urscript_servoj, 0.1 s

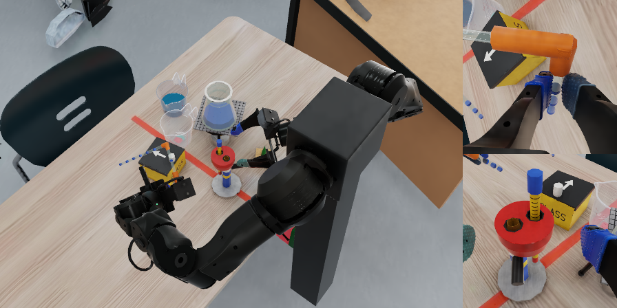R joints -3 45 -45 102 24 5 11, 254 -42 157, 64 70 -30, 74 -67 2, 89. L joints -39 -56 54 69 39 -34 -48, 311 160 134, 22 -63 -74, -76 36 -54, 10. Camera -186 544 1206, 35 -44 -83, -78 -63 1
servoj([-0.0529, 0.7773, -0.7806, 1.7800, 0.4185, 0.0939, 0.1907]) # right
rq_move(10) # right
servoj([-0.6808, -0.9745, 0.9408, 1.2027, 0.6866, -0.6005, -0.8438]) # left
rq_move(228) # left

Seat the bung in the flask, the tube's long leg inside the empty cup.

servoj([-0.0605, 0.7775, -0.7907, 1.7695, 0.4179, 0.0917, 0.1674]) # right
rq_move(6) # right
servoj([-0.5644, -1.0180, 0.8461, 1.3152, 0.4897, -0.6442, -0.7404]) # left
rq_move(255) # left
